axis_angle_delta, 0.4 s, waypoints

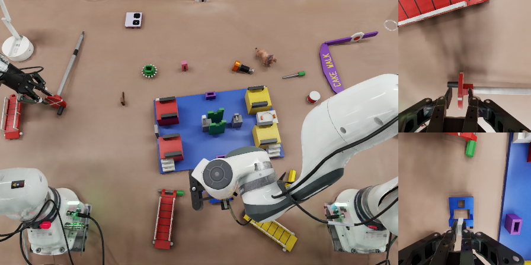R 52 -62 62, 3 -11 -99, 99 15 1, 10. L 413 624 69, -15 -47 -87, 99 -10 -11, 32. Camera -94 15 1027, 35 1 -94, 1 -100 -1

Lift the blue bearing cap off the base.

right position: -0.3 0.2 -0.6; rotation: 0.37 0.92 -0.13 1.1; gripper: 0.0
left position: -0.1 -0.4 -0.2; rotation: -0.43 -0.90 0.04 1.4; gripper: 3.2
